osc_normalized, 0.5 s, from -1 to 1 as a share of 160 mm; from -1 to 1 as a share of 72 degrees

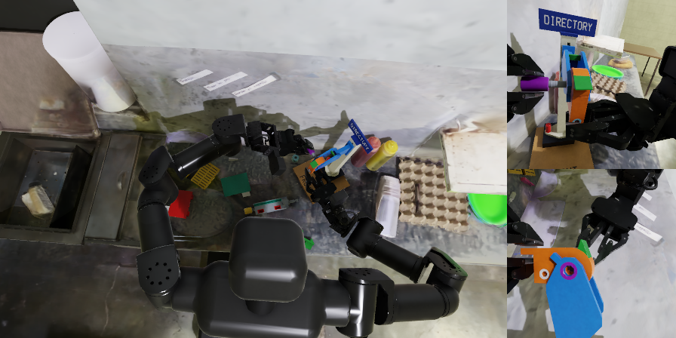R 425 -161 259, 87 50 -4, 50 -87 -1, 15. L 484 -141 321, 9 -88 -47, -26 43 -86, 19. Camera 37 29 1284, 34 2 -94, 8 -100 1

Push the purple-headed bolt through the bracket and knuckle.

[0.000, 0.000, 0.000, 0.000, 0.000, 0.000, 0.75, -0.048, -0.029, 0.000, -0.002, 0.003, 0.000, 1.00]
